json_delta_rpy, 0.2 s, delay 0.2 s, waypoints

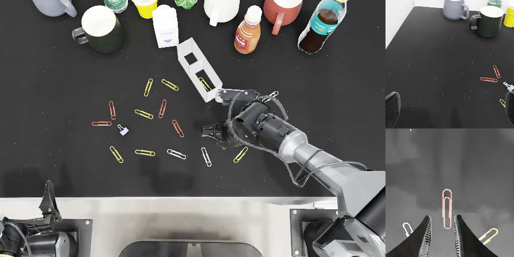R 240 -92 43, 11 14 -98, -4 -99 -15, 20. L 108 314 202, 86 6 -51, 9 -100 3, 99. Camera 54 -5 893, 24 -1 -97, -3 -100 0

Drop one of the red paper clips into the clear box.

{"right": {"position": {"x": 0.7, "y": 2.1, "z": -21.8}, "rotation": {"roll": -0.2, "pitch": 0.0, "yaw": 0.3}, "grip": 0.21}, "left": {"position": {"x": 0.0, "y": 0.0, "z": 0.1}}}
